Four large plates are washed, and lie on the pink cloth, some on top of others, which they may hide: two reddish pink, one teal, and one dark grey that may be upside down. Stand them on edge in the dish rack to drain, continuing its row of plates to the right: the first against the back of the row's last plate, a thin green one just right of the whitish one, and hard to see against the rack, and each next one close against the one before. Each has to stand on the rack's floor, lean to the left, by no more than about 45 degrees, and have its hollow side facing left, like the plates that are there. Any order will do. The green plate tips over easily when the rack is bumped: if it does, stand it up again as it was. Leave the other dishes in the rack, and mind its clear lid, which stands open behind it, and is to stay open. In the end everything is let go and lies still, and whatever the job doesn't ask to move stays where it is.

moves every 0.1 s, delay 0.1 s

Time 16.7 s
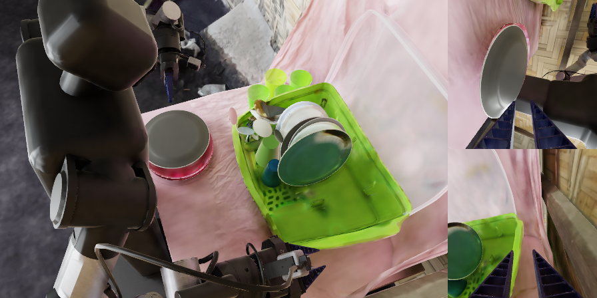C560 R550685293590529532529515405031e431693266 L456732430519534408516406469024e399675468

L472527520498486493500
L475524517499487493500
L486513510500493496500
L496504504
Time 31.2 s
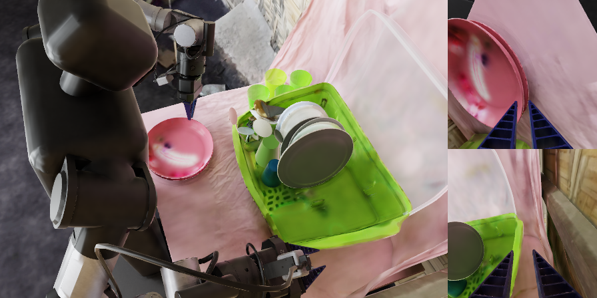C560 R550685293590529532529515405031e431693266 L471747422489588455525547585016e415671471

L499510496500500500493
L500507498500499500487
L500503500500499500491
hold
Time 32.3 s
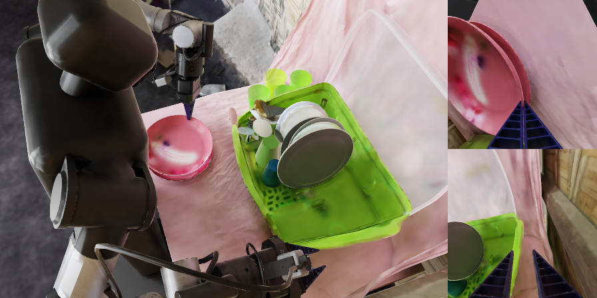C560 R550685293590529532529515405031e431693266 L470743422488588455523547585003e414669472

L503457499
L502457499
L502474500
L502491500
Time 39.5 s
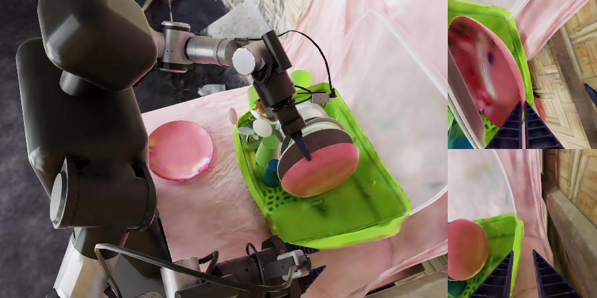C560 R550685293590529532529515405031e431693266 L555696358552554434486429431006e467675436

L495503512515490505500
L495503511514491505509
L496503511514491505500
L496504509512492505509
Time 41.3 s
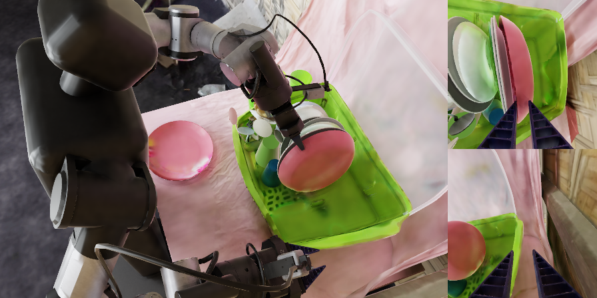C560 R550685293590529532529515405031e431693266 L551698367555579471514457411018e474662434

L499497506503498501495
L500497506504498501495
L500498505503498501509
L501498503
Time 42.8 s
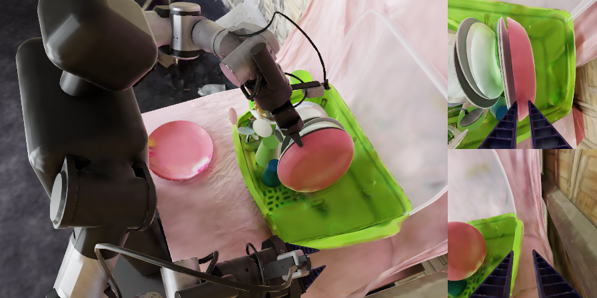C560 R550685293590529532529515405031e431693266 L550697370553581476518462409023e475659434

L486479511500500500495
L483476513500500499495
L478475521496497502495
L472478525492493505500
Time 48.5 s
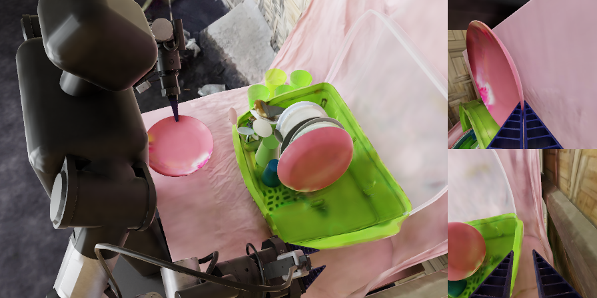C560 R550685293590529532529515405031e431693266 L461741420510567426492574566004e389678463

L499460499
L499476500
L499493500
L498501500
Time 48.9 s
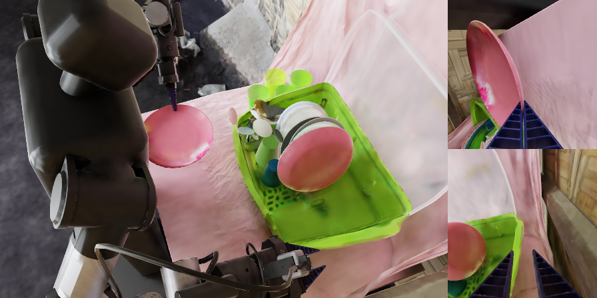C560 R550685293590529532529515405031e431693266 L461731419510567427492574567004e388673466

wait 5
L511491494500504494497
L524482488500509486497
L534473481500513480497
L536470478500514478497
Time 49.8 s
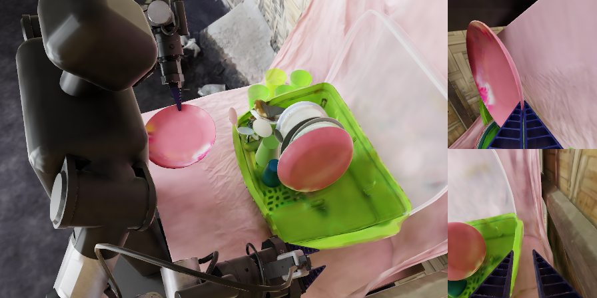C560 R550685293590529532529515405031e431693266 L469725415513565425512574567004e392675466

L539463474500515474497
L541459471500516472497
L542454469500517470497
L542452468501518469497
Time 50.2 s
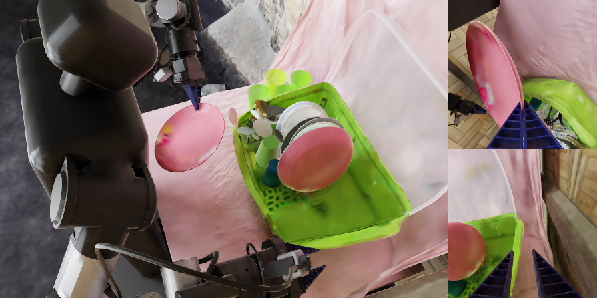C560 R550685293590529532529515405031e431693266 L483711406519560422548563561004e403680466

L541450467501517469497
L539449466501516468497
L538448466501514467497
L537447466502514468497
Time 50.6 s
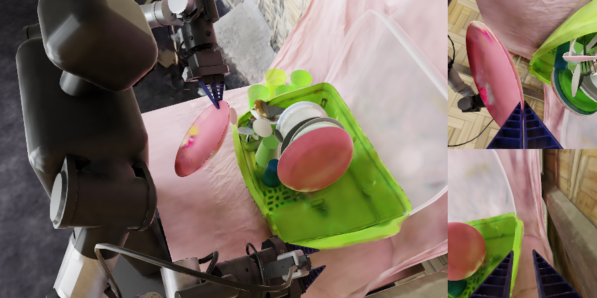C560 R550685293590529532529515405031e431693266 L501688390526550417587526543003e424683463

L536448466503513467497
L536448466504513466497e551495481
L533454467506512467497e549491479
L532458469508511467497
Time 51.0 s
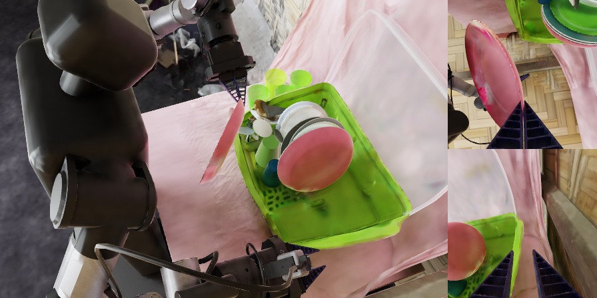C560 R550685293590529532529515405031e431693266 L515668377532542415594478525003e444680456

L531466471510510467497
L531472472512509468497
L529480474515509469497
L527484476516509470497
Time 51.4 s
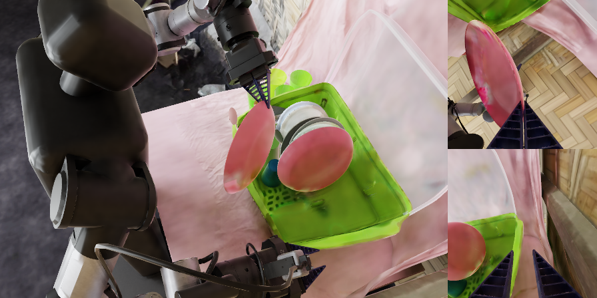C560 R550685293590529532529515405031e431693266 L528657366539540417575434503003e458674449

L526490478517509471497
L526493479518509471497
L526499482520509472497
L525504484521509474497
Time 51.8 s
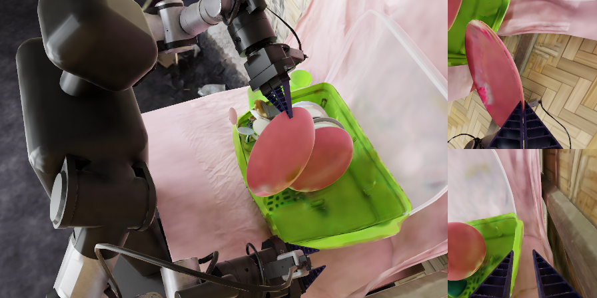C560 R550685293590529532529515405031e431693266 L539655358547544423539412473003e467666443

L525511488523509476497e515488482
L524514489523509477497e513490483
L523522492521509480497
L524529495520509482497
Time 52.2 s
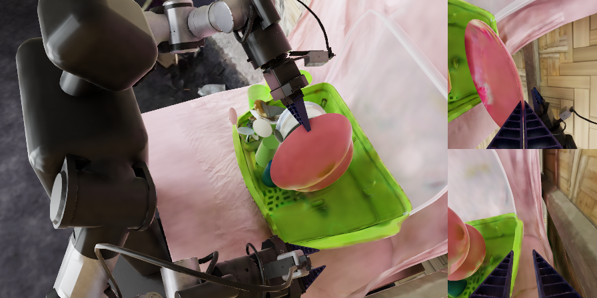C560 R550685293590529532529515405031e431693266 L548661354552550431507417444003e472662438

L521536498515506488497
L517537499509504492497
L512535501504502497497
L509531502
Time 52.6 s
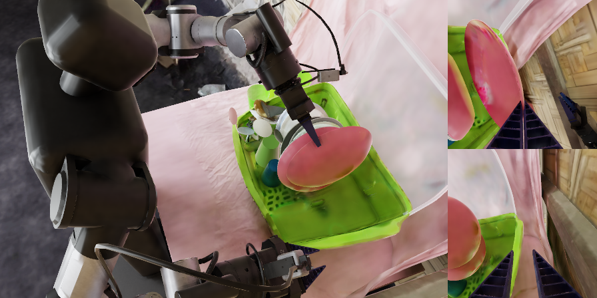C560 R550685293590529532529515405031e431693266 L556677353555555437489430430003e473664435

L505516501
L502505500
L501498499
L501498499
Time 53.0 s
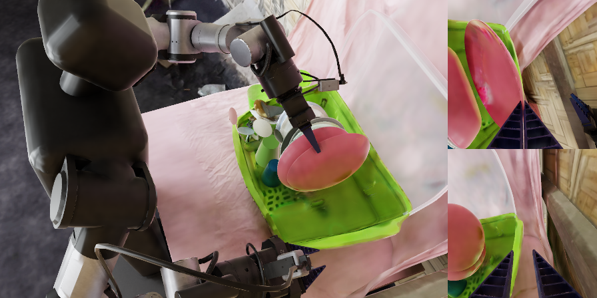C560 R550685293590529532529515405031e431693266 L557681354555555437489430430003e471668434

L501498499
L501498499
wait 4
L500508500499500499497
L500518501498500499497
L499526502
L499526502499501500497
L499523503
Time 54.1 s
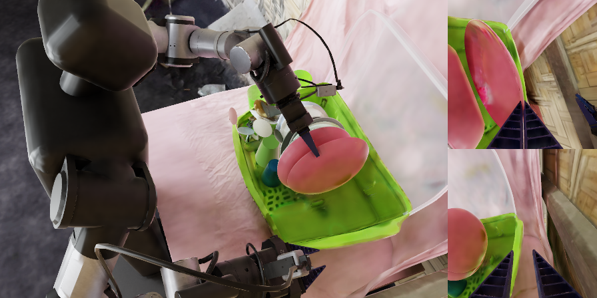C560 R550685293590529532529515405031e431693266 L558687354556552436487429431003e470671435

L498522504
L498517504
L498516505
L498513505
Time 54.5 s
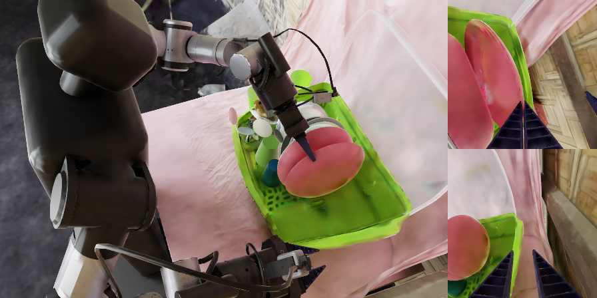C560 R550685293590529532529515405031e431693266 L557694355556552435486428431003e467675435

L498512505
L499507503500499501514
L499504502500500501507
hold
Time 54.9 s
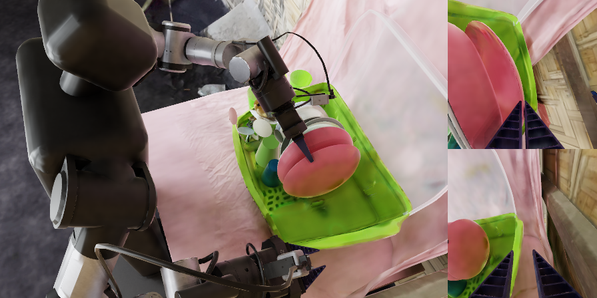C560 R550685293590529532529515405031e431693266 L557698356556552435487428431011e466677436

L499502501
L500502501
L500502501
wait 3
L499501502502498501500
L499501502503497502500
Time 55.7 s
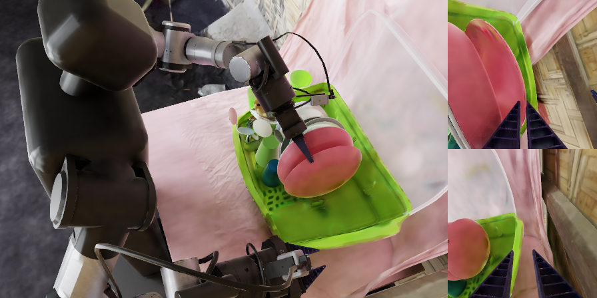C560 R550685293590529532529515405031e431693266 L557698357556553436488428431010e466677436

L499500502505497502500
L499500502505497502500
L498499502506497501500
L498499502506496502500
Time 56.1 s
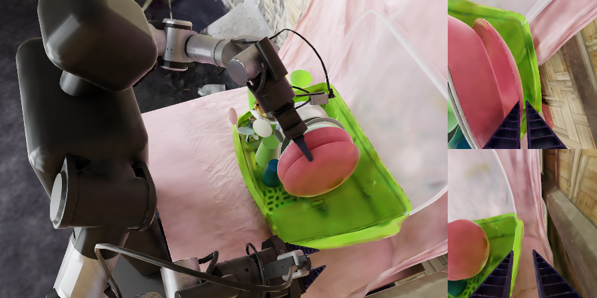C560 R550685293590529532529515405031e431693266 L557699358557559442494433426010e467674436

L497498502506496502500
L497498503507495503500
L496498505508495503500
L495496506509495503500
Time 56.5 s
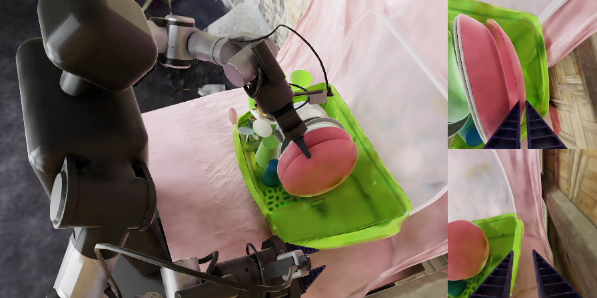C560 R550685293590529532529515405031e431693266 L556699361558567453504440420010e470671435

L492493512507496503500
L489489517505497502500
L485481522503498501500
L482472520
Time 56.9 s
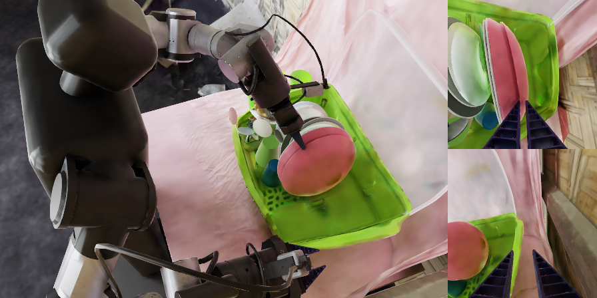C560 R550685293590529532529515405031e431693266 L551695368557574464512449415010e471666438

L480467514500500499523
L477468508500500499523
L478471504500501499526
L481474504500501499515
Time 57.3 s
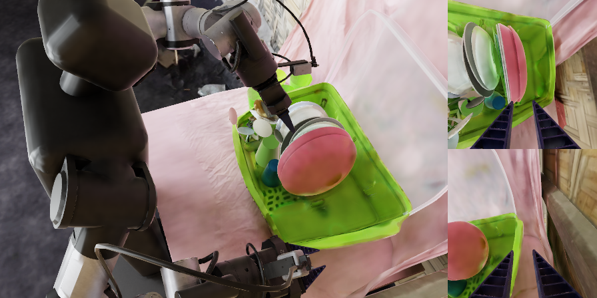C560 R550685293590529532529515405031e431693266 L542683373557574464512449415037e469662443

L490485502499501499508
L497494500
hold
hold
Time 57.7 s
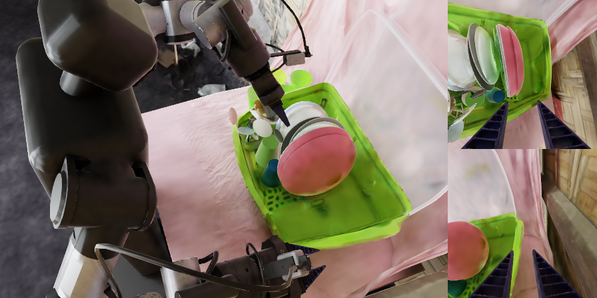C560 R550685293590529532529515405031e431693266 L539680374557573463511449415044e468660445

hold
hold
hold
hold
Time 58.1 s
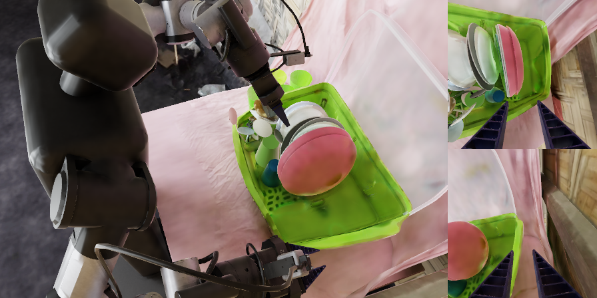C560 R550685293590529532529515405031e431693266 L539679374557573463511449415044e468660445

hold
hold
hold
hold
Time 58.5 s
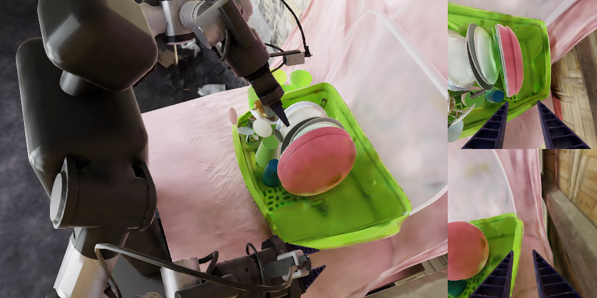C560 R550685293590529532529515405031e431693266 L539679374557573463511448415044e468660445

hold
hold
hold
hold
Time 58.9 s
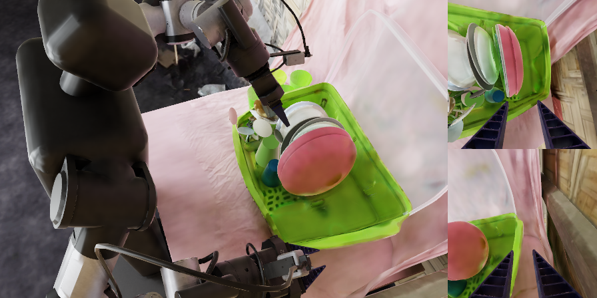C560 R550685293590529532529515405031e431693266 L539679374557573463511448415044e468660445

done
